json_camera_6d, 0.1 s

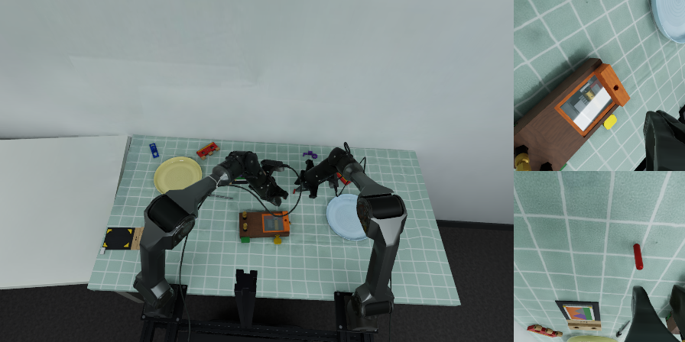R 155 57 1095, -49 43 76, 1 87 -49, 22. L 67 99 966, 47 58 66, 72 17 -67, 0. Camera 1025, 3 -53 -85
{"right": {"position": [0.155, 0.057, 1.095], "rotation": [0.874, 0.233, 0.427, 0.009, 0.870, -0.492], "gripper": 0.022}, "left": {"position": [0.067, 0.099, 0.966], "rotation": [0.500, -0.797, 0.338, 0.725, 0.171, -0.667], "gripper": 0.000}}

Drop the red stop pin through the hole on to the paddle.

{"right": {"position": [0.163, 0.050, 1.095], "rotation": [0.856, 0.298, 0.422, -0.045, 0.857, -0.514], "gripper": 0.022}, "left": {"position": [0.063, 0.098, 0.968], "rotation": [0.511, -0.792, 0.334, 0.723, 0.185, -0.666], "gripper": 0.000}}
